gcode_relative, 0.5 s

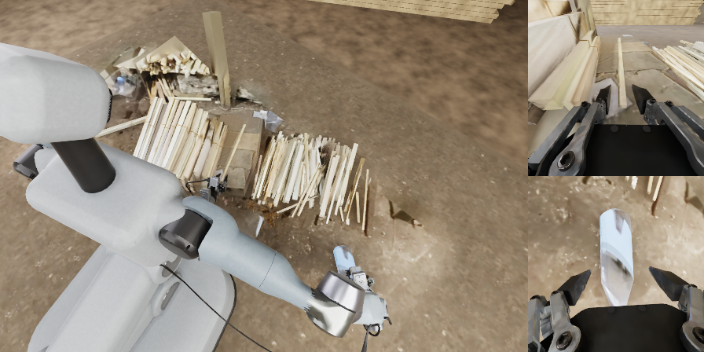R 222 -699 107, 47 7 -88, 50 -84 21, 101. L 447 51 98, 93 15 -35, 16 -99 1, 37. Camera -112 -439 1290, 46 21 -86, 41 -91 0

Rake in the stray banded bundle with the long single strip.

T1 G91 G1 X0.0 Y0.0 Z0.0 A0.0 B0.0 C0.0 S101.1
T2 G91 G1 X2.1 Y0.7 Z-2.5 A0.1 B-0.1 C0.2 S0.0
